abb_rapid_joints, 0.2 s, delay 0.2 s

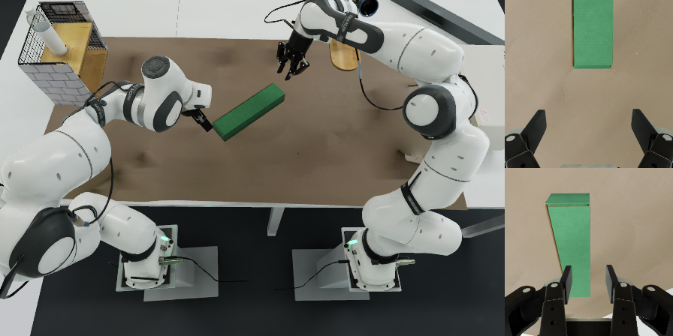R joints -21 33 54 -85 -3 103 81, 568 -87 186, -25 32 -91, -78 -63 -1, 40. L joints -28 -32 -4 -152 -7 136 27, 377 203 173, 19 -15 -97, -77 -63 -5, 88. Camera -203 21 1079, 40 0 -92, 1 -100 0
T_ROB_R: MoveAbsJ [-21.4,33.3,54.2,-85.5,-2.5,102.7,81.2], vmax, fine, tool0;
T_ROB_R: g_MoveTo 39.9;
T_ROB_L: MoveAbsJ [-28.1,-31.9,-4.3,-152.3,-7.3,135.7,27.0], vmax, fine, tool0;
T_ROB_L: g_MoveTo 87.6;

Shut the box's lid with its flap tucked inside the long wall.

Stop;
